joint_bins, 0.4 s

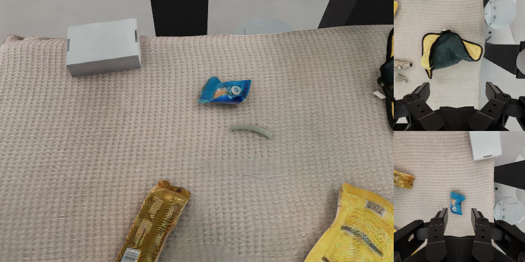R joints 1 -29 6 -154 2 126 53, 373 -205 254, 3 -1 -100, -100 5 -3, 36. L joints 0 -41 -1 -153 -1 113 45, 331 241 309, 1 0 -100, -100 0 -1, 85. Camera 740 -206 549, -45 0 -89, 0 100 0

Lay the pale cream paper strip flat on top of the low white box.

129 192 144 148 120 170 162 107 128 128 128 128 128 128 128 255
